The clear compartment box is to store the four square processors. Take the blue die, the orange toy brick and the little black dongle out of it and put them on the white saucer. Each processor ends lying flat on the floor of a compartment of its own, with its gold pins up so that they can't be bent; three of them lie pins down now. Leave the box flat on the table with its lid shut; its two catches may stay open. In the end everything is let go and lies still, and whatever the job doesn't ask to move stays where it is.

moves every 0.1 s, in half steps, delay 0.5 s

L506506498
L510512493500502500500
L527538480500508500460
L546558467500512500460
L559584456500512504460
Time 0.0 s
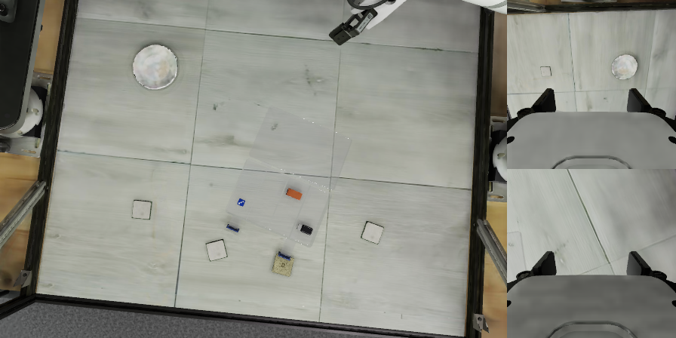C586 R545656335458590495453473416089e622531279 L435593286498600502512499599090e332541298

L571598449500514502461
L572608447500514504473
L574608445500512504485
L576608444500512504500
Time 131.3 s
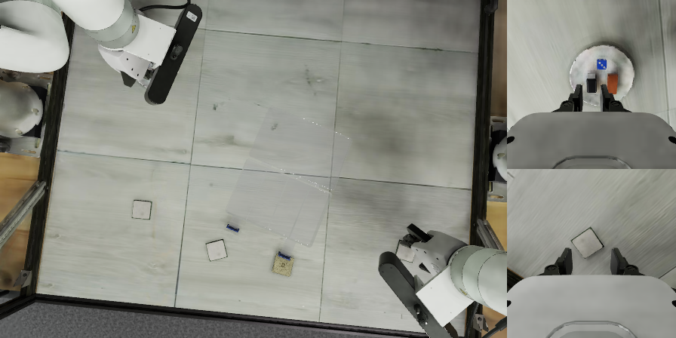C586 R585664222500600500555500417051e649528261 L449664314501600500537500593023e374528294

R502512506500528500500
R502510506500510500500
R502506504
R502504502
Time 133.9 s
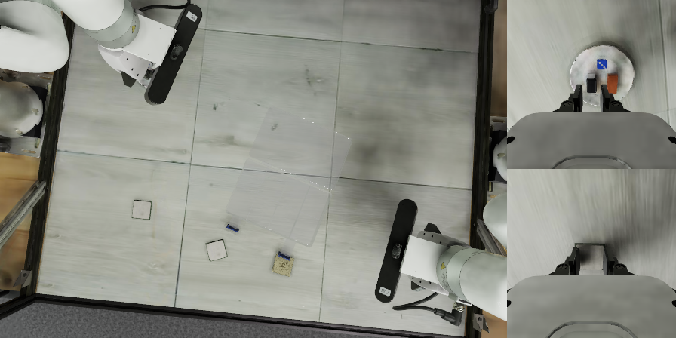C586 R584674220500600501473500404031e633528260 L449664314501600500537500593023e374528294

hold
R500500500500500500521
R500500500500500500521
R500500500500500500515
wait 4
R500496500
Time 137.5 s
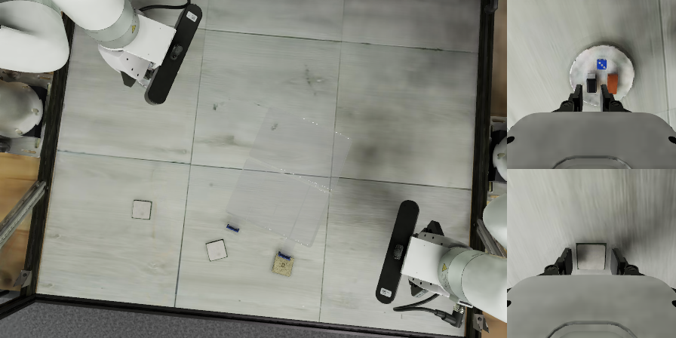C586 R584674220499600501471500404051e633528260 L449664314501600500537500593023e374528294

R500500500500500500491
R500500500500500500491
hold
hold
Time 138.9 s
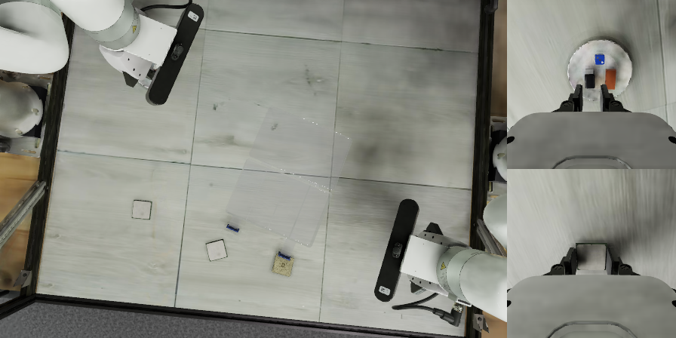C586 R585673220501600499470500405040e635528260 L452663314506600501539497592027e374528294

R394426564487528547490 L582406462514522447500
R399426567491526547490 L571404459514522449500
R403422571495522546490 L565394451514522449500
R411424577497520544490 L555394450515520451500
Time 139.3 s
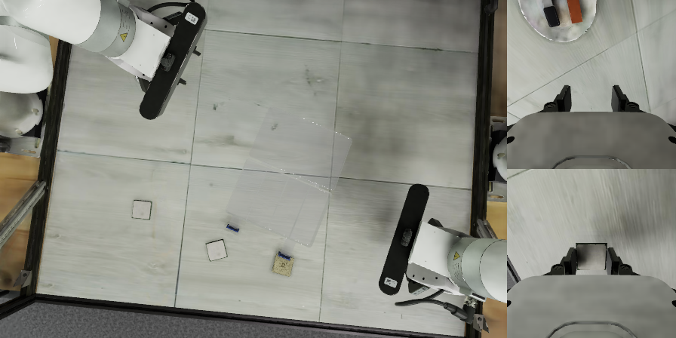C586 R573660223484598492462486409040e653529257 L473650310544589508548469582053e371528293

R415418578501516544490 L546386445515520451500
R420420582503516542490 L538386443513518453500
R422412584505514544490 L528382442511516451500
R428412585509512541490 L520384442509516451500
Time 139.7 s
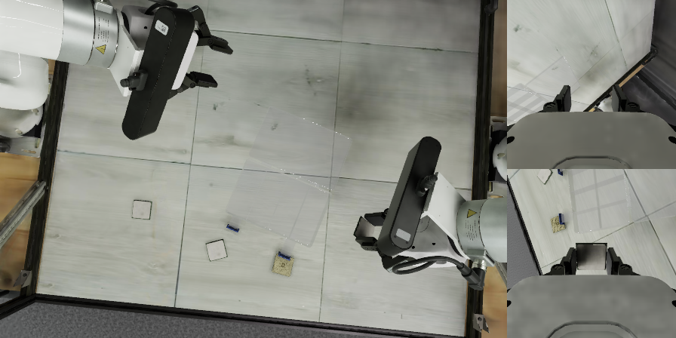C586 R550643235447584490455462419040e657529260 L491628302578563506542441568054e373528294

R432408587511510543490 L513406451507512461500
R432402585513508543490 L507422463506508470500
R438402585515508543490 L502452474503506482500
R442392580515506545490 L501478488501504492500
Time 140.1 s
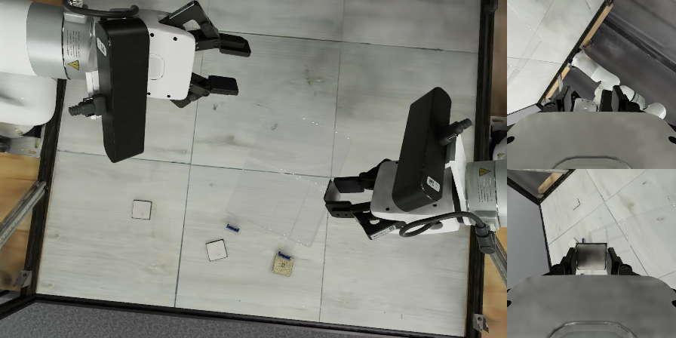C586 R531623251421561498463449423040e649527265 L500602291596529499524421556054e378528292

R453410568513504537490 L502492496
R460420561512502533490
R474452536508500522490
R486478525503502510490
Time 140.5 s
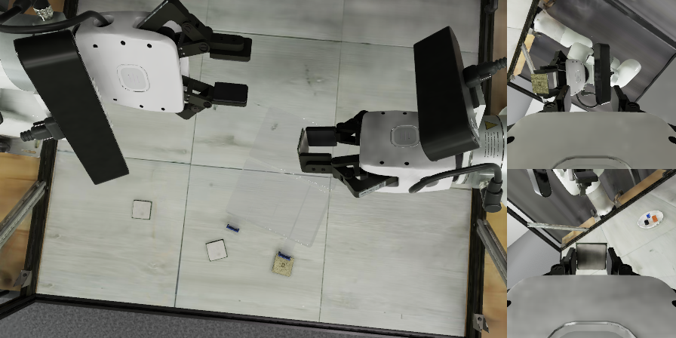C586 R517601267405531506477446419040e639527267 L502583282600502492506414551054e382529291

R494492506
R498496504
hold
hold
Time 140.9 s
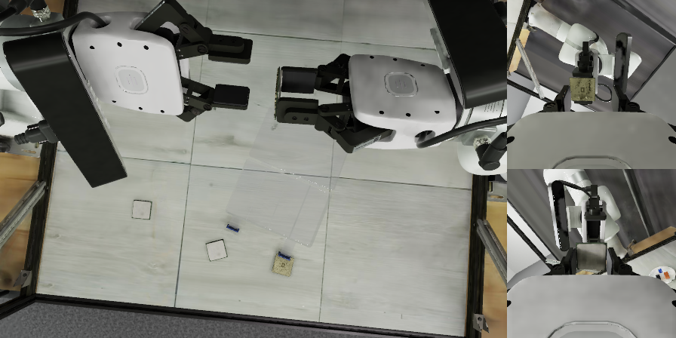C586 R508583278400503508491450414040e629528269 L502581281600500491505414551054e382529291

L502500500
L506500498
L516498497
L526498496
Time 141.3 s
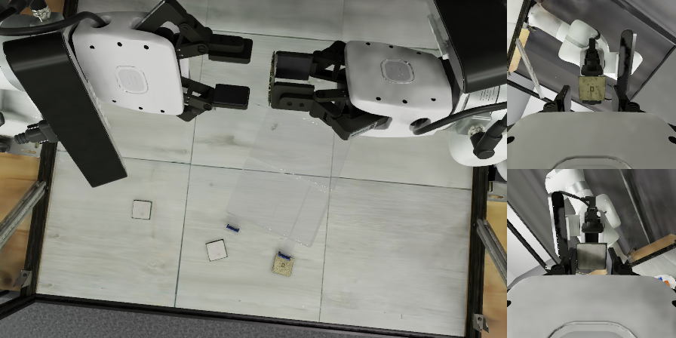C586 R507581280400500509492450414040e627529269 L502581281600500491505414551054e383529291

L528498496500498498500
L528500496
L518502493
L510500497
L504500498500500500476
L500500498500500500476
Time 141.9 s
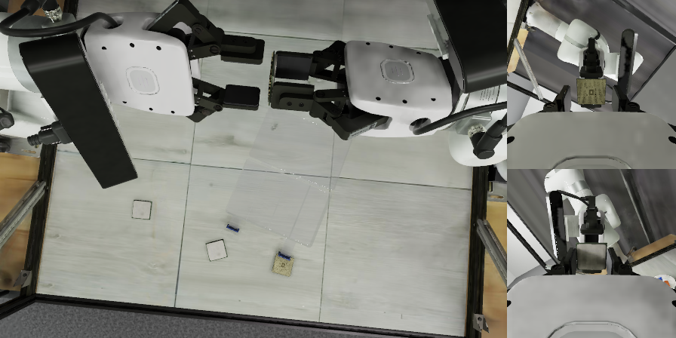C586 R507581280400500509492450414040e627529269 L506581281600500492504414551054e385529291

L500500498500502500483
L500500498500502500492
L500500500500500500492
L500500498500500500491
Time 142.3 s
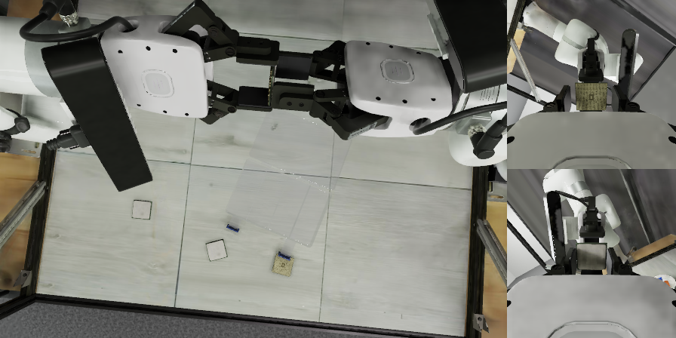C586 R507581280400500509492450414040e627529269 L509581280600499492503414551051e388530290

hold
hold
hold
hold
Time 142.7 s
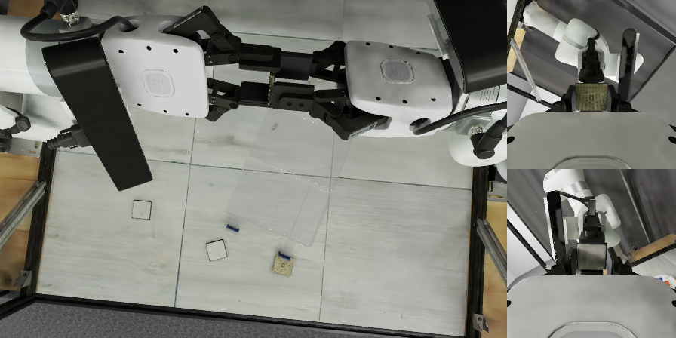C586 R507581280400500509492450414040e627529269 L509581280600499492503414551040e388530291

R500500500500500500514
R500500500500500500513
R500500500500500500510
hold
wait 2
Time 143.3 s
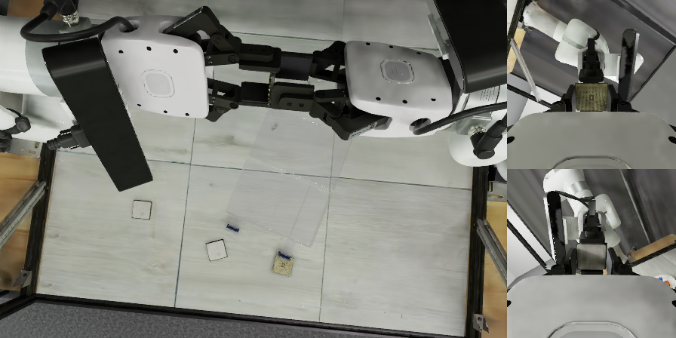C586 R507581280400500509492450414041e627529269 L509581280600499492503414551040e388530290

hold
R504500500 L496500502
R508500499 L494500502
R523498506500502500500 L488510499500500504490
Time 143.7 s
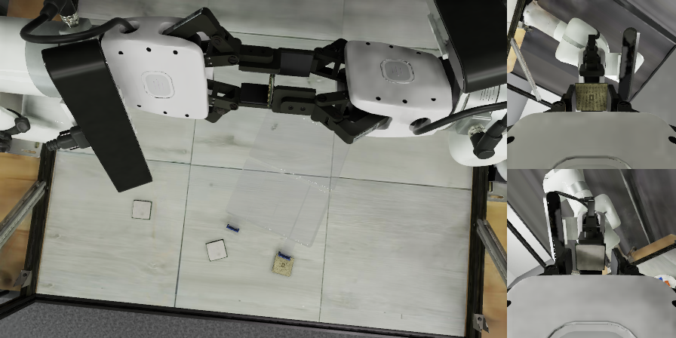C586 R507581280400500509492450414051e627529269 L509581280600499491504414551040e388530290

R535498514500504500500 L482520497499500508490
R542490549500512500500 L489554487494502525490
R544486581500520500500 L501584480491502539490
R542476615500526500500 L506608472487500549490
R537474630500530500500 L512628467484500557490
R531472624500528502500 L505632464484498563490
R523478599500522500500 L498634470485492565490
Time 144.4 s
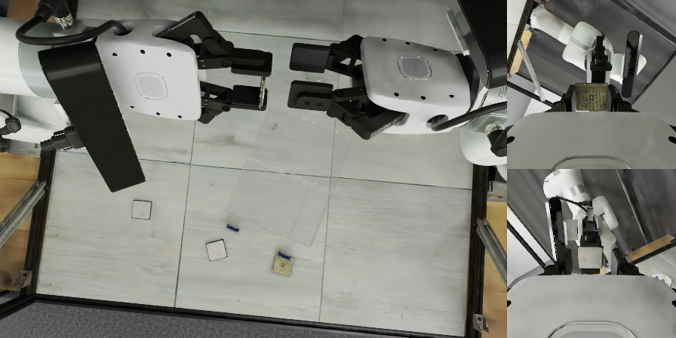C586 R512580283401500511490450414051e631528269 L507585279599505491509415552040e386529291

R515484565500516500500 L490624467487488567490
R508488531500508502500 L484624471489484569490
R503498510 L484608467489476567490
L479606463491472571490
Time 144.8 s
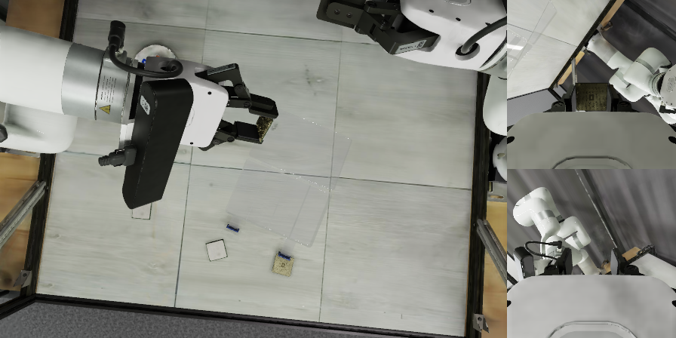C586 R520576306404501529474450417051e639527270 L508611274589544489541432560040e384529290

L493590464495464567490
L506582466498458562490
L516566469501466546490
L522554476502474530490
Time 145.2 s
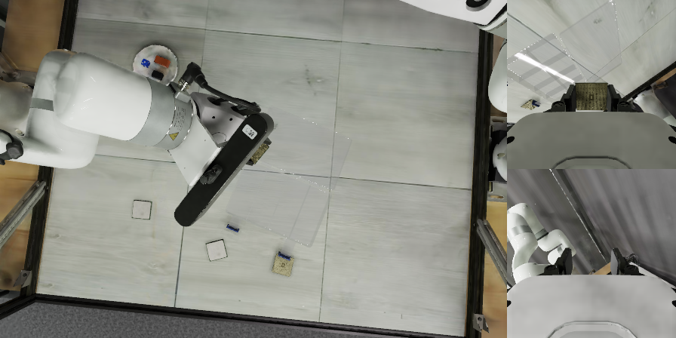C586 R523573317408500538467450420051e641527270 L504640268556583492560467573040e391530288

L515540487501486516490
L512530495500494504490
L504516498
L500508500
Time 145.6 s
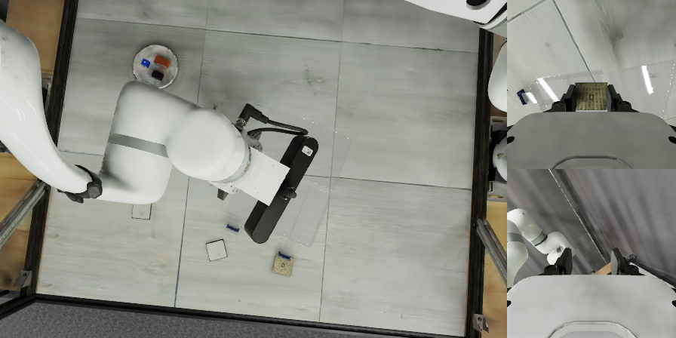C586 R523573318408500538467450420051e641527270 L499661261511599498546497589040e407537284

hold
hold
hold
hold
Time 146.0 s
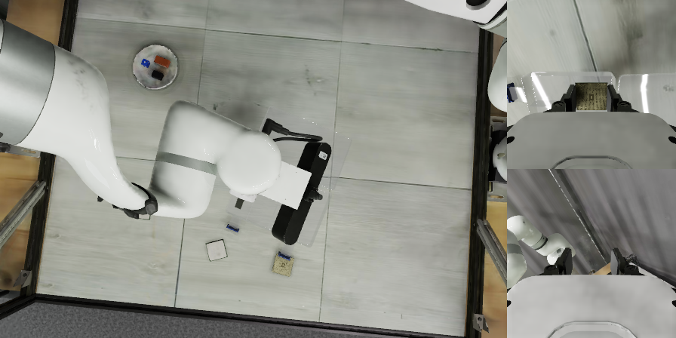C586 R523573318408500538467450420051e641527270 L502668259501600499537501593040e417543281

L500500500500500500514
L500500500500500500509
L500500500500500500506
hold
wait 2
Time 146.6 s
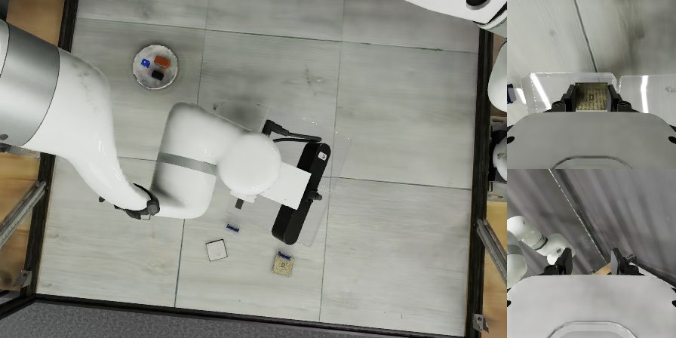C586 R523573318408500538467450420051e641527270 L502669258501600499537501593040e417543281

L500496500
L500490500
L501476514500498500500
L500464528500494500500
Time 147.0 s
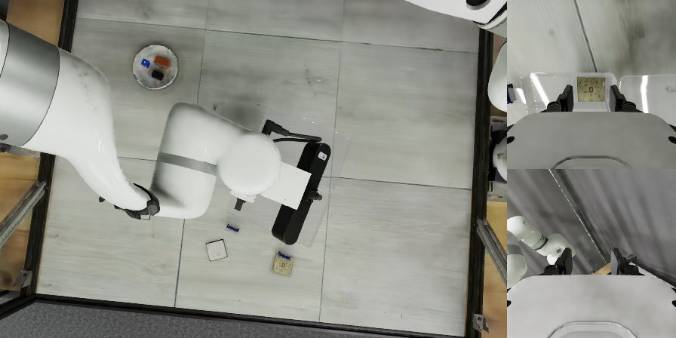C586 R523573318408500538467450420051e641527270 L502669259500600499537501593048e417543281

L501462568500486500500
L499466600500478500500
L499476632502472500500
L498482640502470500500
R496504494500498498500 L494486647500468500500
R491510489500496496500 L496484647500468500500
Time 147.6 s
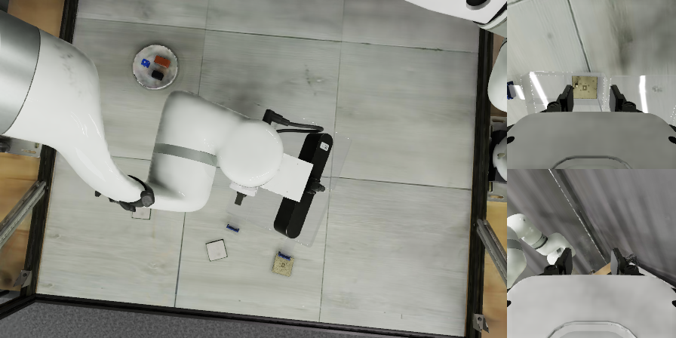C586 R523573318408500538467450420051e641527270 L502664263500600499534501594048e415541283

R472528466501490488500 L496484645500468500500
R454546443501486482500 L500484642500468500500
R440562418500480476500 L499488624500472500500
R431578405502474470500 L499490602500478500500
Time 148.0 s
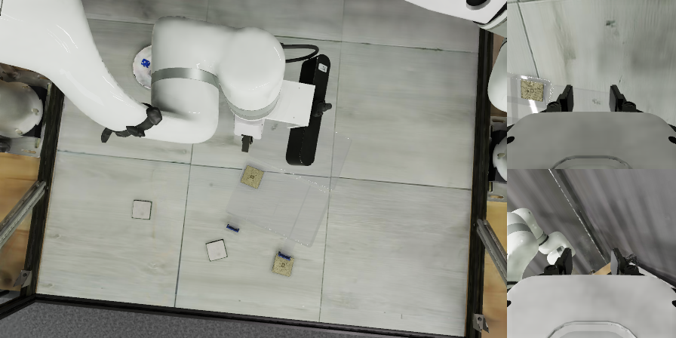C586 R523574317408501538467450420051e641527270 L502659290500600500514500599048e411538289

R431582401504474468500 L500494560500488500500
R435584402504476468500 L502496532500494500500
R438586396506474466500 L500500506
R441588398507474463500
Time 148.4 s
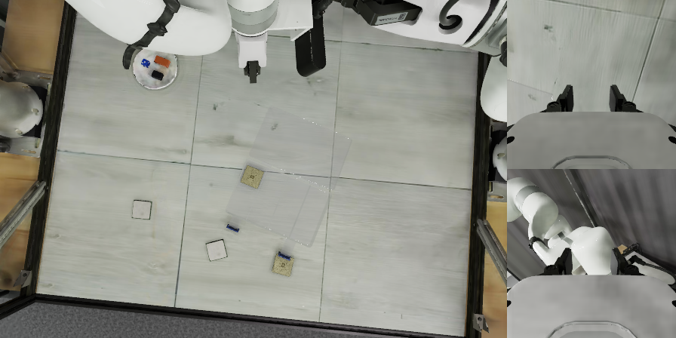C586 R516581309406511531468454417051e638527270 L501656319500600499491501600048e411538296

R445588398507474463500
R449590397509472463500
R453592397511472459500
R455594399511472457500
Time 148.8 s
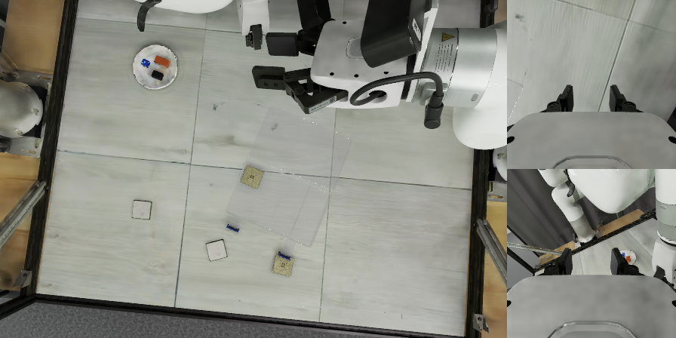C586 R502600290407534515473464411051e630528270 L501655331500600499483501599048e412539299

R456590395513470457500
R459594405515472455500
R461588409517470451500
R466586412518468449500
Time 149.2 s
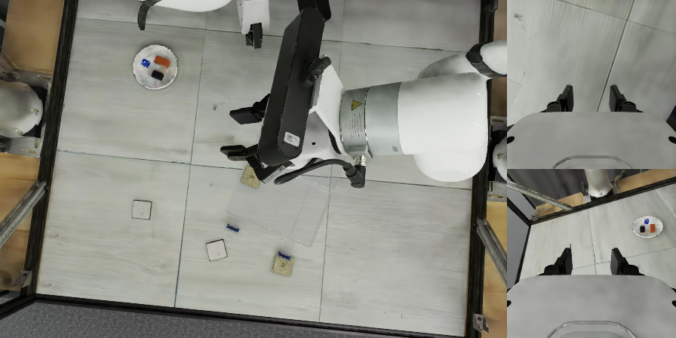C586 R492621269420560501482477404051e619531268 L501655331500600499483501599048e413539299

R466568416515468451500
R468562420513470453500
R467544434511476461500
R472534444510480467500
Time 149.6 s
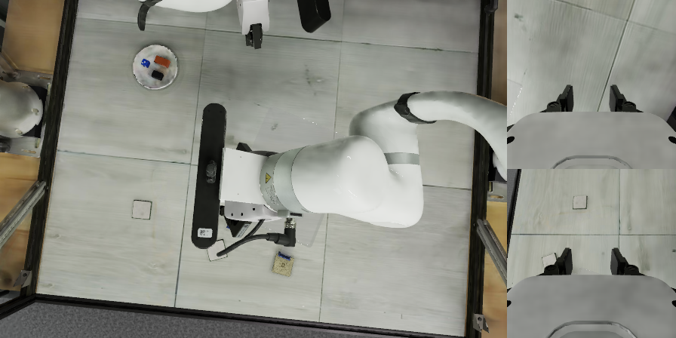C586 R486643248448585494498491400051e605539260 L501655331500600499483501599048e413539299

R477516462505486482500
R480506475502492494500
R491500491
R496500494
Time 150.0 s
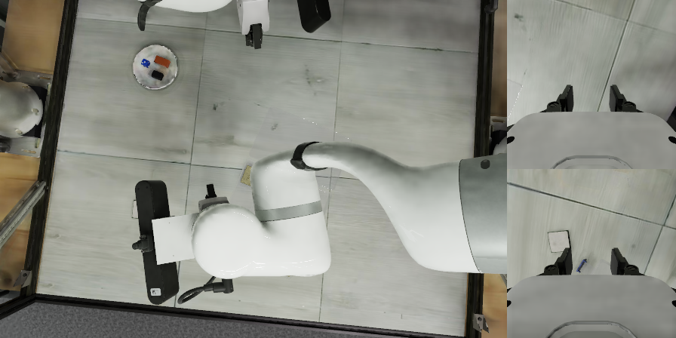C586 R483659233486599497518500402051e589554254 L501655331500600499483501599048e413539299

hold
hold
hold
R505504490
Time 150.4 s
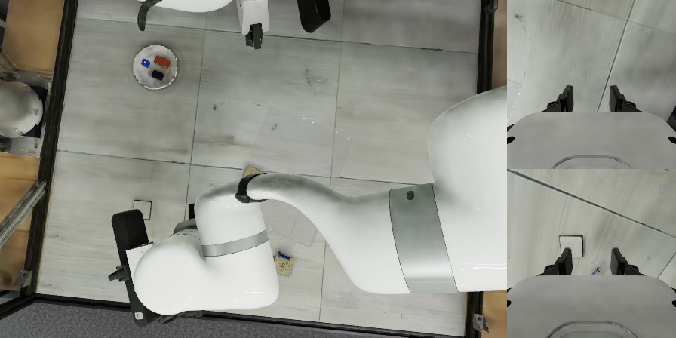C586 R480663227500600500527501404051e580567251 L501655331500600499483501599048e413539299

R511508481
R518522467
R519532459
R516542471
R509544487
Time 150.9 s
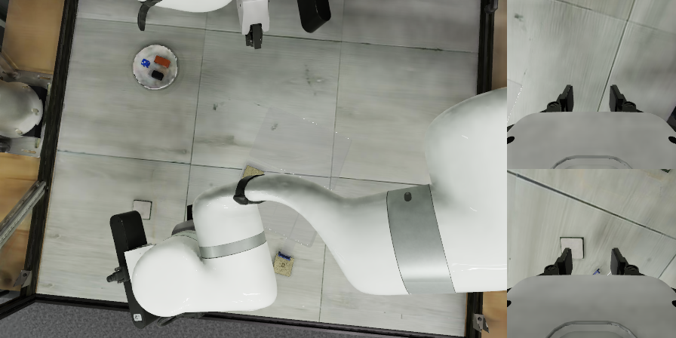C586 R479663226499600500527501404051e579568251 L501655331500600499483501599048e413539299

R504536500
R504530500
R502518500
R502510500
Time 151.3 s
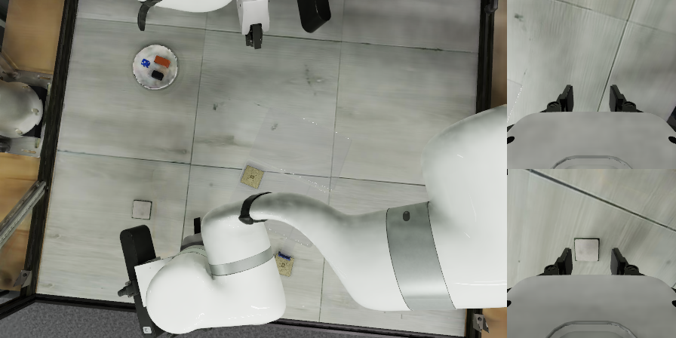C586 R482667219499600500527500404051e580568248 L501655331500600499483501599048e413539299

R500502500500500500478
R500500500500500500478
R500500500500500500485
R500500500500500500491
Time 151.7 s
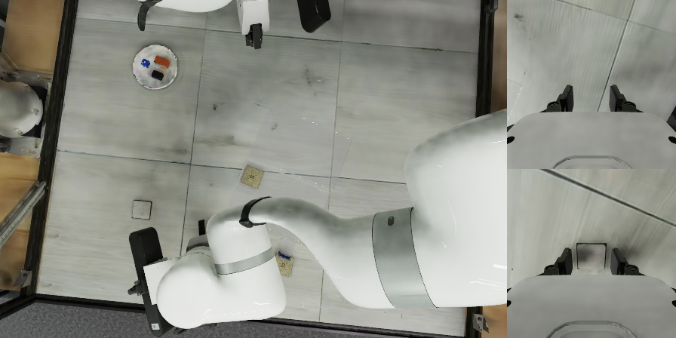C586 R483674219499600500527501404051e579571247 L501655331500600499483501599048e413539299

R500500500500500500490
R500500500500500500490
hold
hold
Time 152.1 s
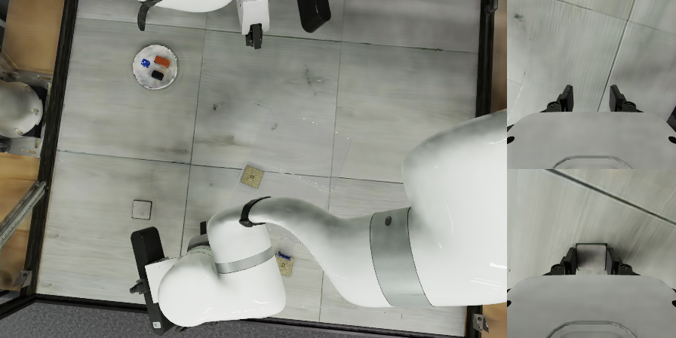C586 R483675219500600500527501404040e579571247 L501655331500600499483501599048e412539299

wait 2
R500494500 L504498502504498496500
R500490500 L506496502505498492500
R500470500 L514488501509496479507
R500454500498498502490 L524482504516490465507
R501438508497488516490 L526470496519488455505
R507432518498478526490 L523464490518488449500
R526434528496470534490 L515458487513488451500
R530440534495464542490 L505460484509490457500
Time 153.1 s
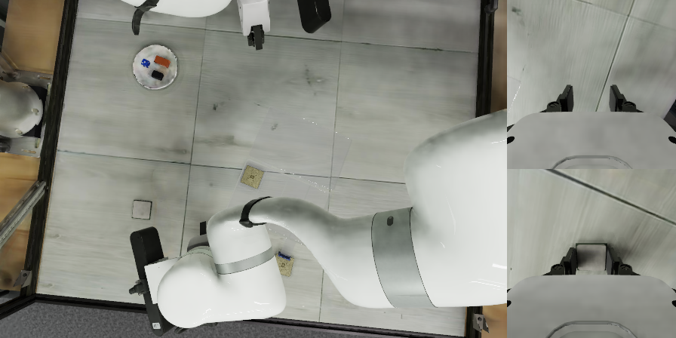C586 R483673219500600501527501404040e580569248 L503654331506600503481499598048e411538298

R545438545499464548490 L503456484507492461500
R551432546502464554490 L495458490506492468500
R558420550504468558490 L491450493504492466500
R560414558506474560490 L491444487503494462500
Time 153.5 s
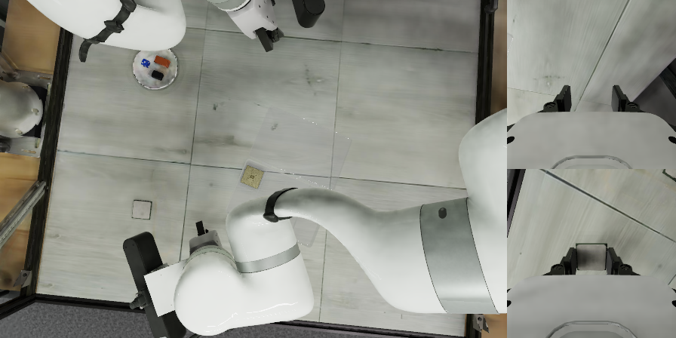C586 R482660220484599497539504408040e587557251 L511646330541589518471495596054e403534294

R563406568510482559490 L483434465499496456500
R564402578512490559490 L478422443496498450500
R566402582516498557490 L467418424490504451500
R566406586518506555490 L460420411487508453500
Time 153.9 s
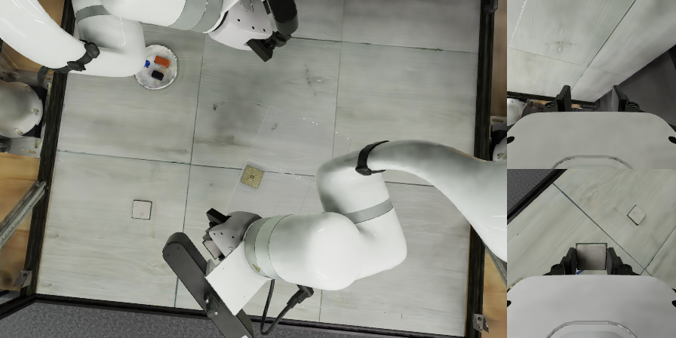C586 R487643228447584487558525422040e604540258 L514635324565572524466500594054e398532288

R570406579522512551490 L451422403483512459500
R570410583523518546490 L446430392483518463500
R559418572521518541490 L440432392477520466500
R547430571519518535490 L436444388478524473500
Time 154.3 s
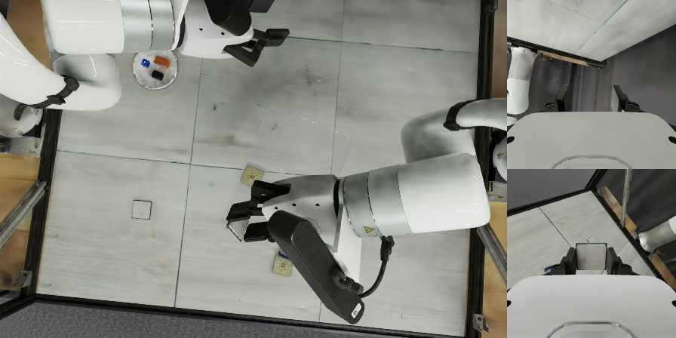C586 R498620241415551484548558434040e619532260 L511617315586544525466514593054e394531285

R510452551514514523490 L449452397480524479500
R477474540509512511490 L461462405483524483500
R457486519504506506490 L495474432487516489500
R451494512 L527486456494510494500
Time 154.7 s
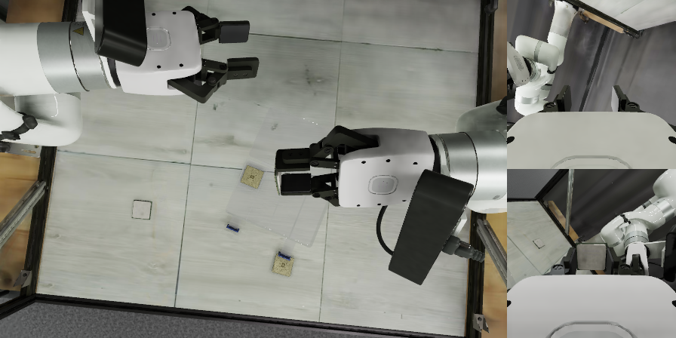C586 R512598258401516498514581443040e625529263 L501599294598516512483535592054e388530288

R466498504 L545492479498504496500
R482498503 L548498493
R492500503 L534500500
L518498501
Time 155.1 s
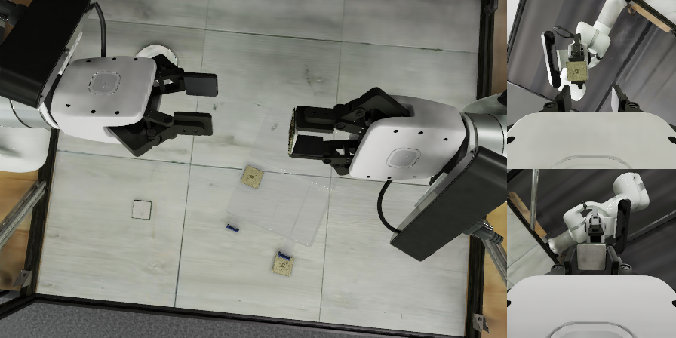C586 R512589268400501508496586450040e623530262 L492590274600502495504549587054e385529289

L506498502
hold
hold
hold
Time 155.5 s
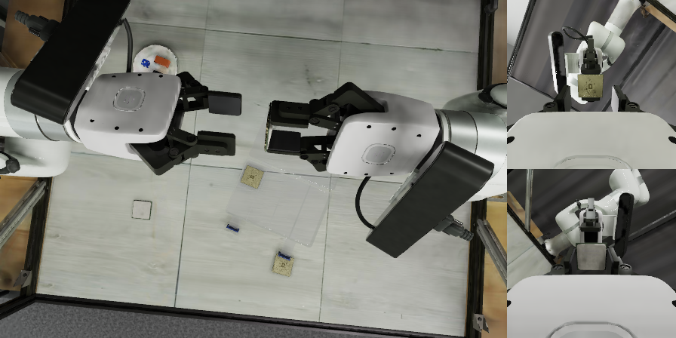C586 R506589268400500509496587450040e619531261 L500589269600500491508551586054e389530283

hold
L504500500
L508500499
L518500499
L526500498
L528500498
L526500498
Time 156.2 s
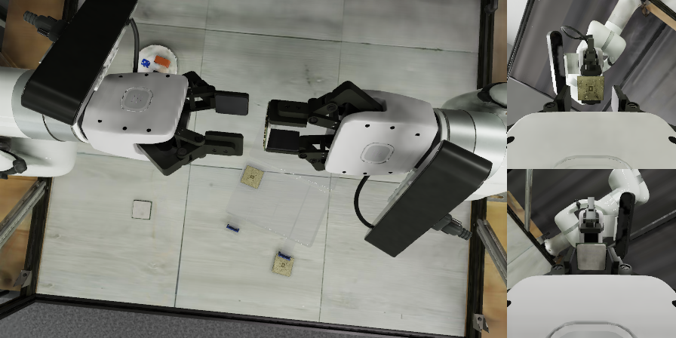C586 R506589269400500509496587450040e619532261 L501588269600500491508551586054e390531282

L516500499
L508500499
L504500500500502500477
L502500500500502500477
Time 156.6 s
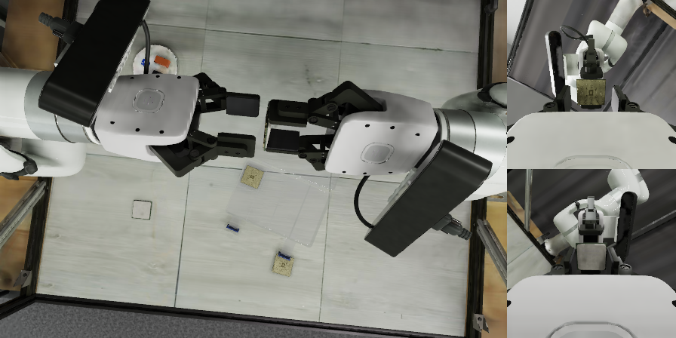C586 R506589269400500509496587450040e619532261 L505589269600500491508551586054e392532280

L500500504500500500483
L500500502500500500492
L500500502500500500492
L500500502500500500491
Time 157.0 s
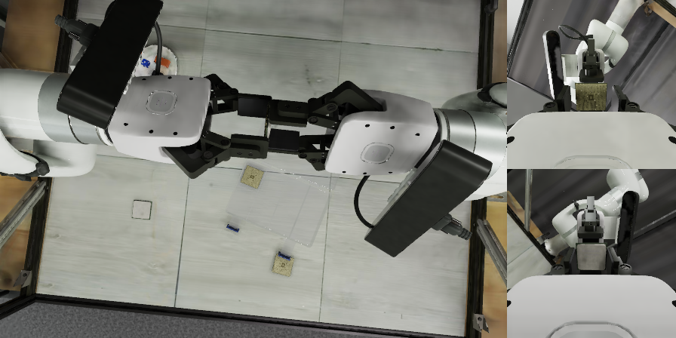C586 R506589269400500509496587450040e619532261 L508588269600500491508551586051e394532279

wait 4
R500500498500498500514
R500500498500498500513
R500500502500500500510
hold
hold
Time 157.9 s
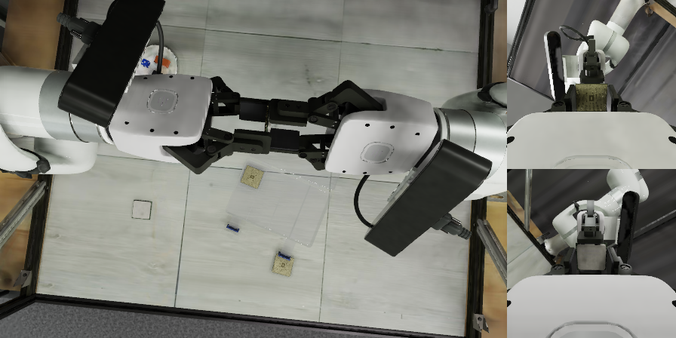C586 R506589269400500509496587450040e619532261 L508589269600500490508551586040e394532279

hold
hold
R504500500 L498500498
R508500499 L494500498
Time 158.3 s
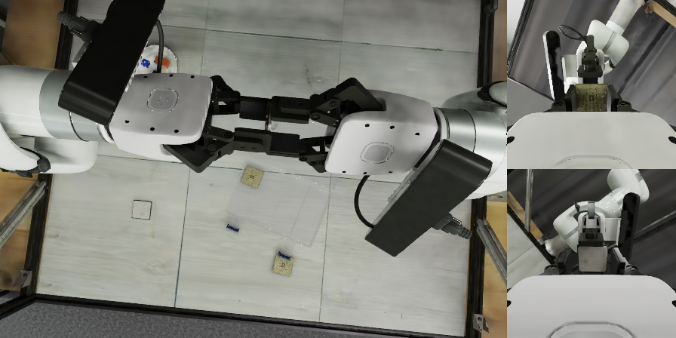C586 R506589269400500508496587450051e619532261 L508589269600500491508551586040e394532279

R523498488 L488510499500500504490
R535496479500496500500 L482518497503500508490
R538490441500486500500 L489552487510504523490
R538484417500482500500 L498584478515506535490
R531478377500474500500 L502608472519508547490
R526472362498468500500 L505630464524510558490
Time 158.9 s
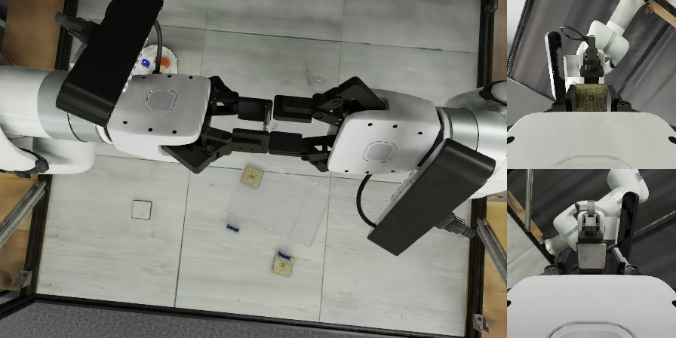C586 R508588269400500509496587450051e620531262 L507589269600500491508551586040e393532279

R523472372498470502500 L499626462524514560490
R519476396500478502500 L491624459526518560490
R511486433500486500500 L483614463526522560490
R507488463498490502500 L477608462526526562490
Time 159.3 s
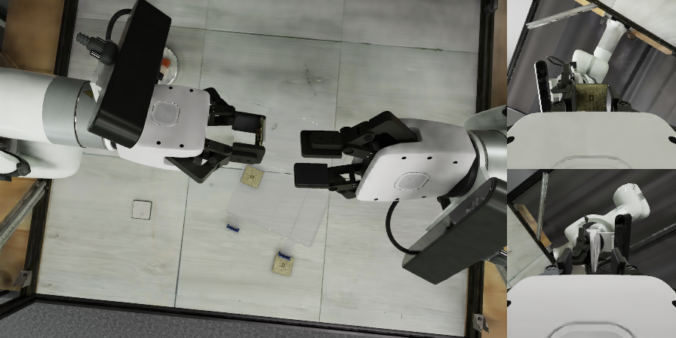C586 R515586256400500499501587451051e627529263 L506604266597522489500543590040e391531282

R503496488 L478592470526528560490
L475584458526534558490
L480572441522540557490
L490566447520544557490
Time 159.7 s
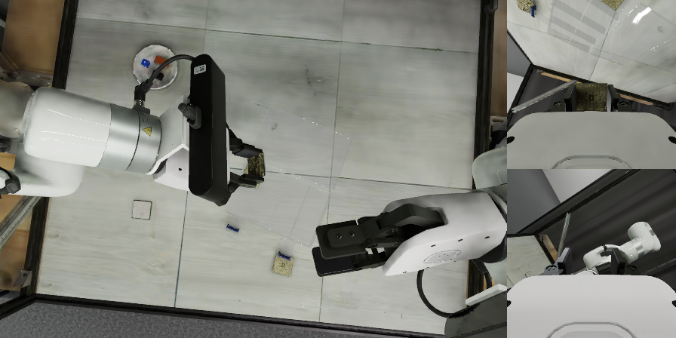C586 R519582233402500481509587451051e632528264 L504633259573567488495522597040e390531282

L507552459515536543490
L515544463510528529490
L513534479505514514490
L511526489500504504490
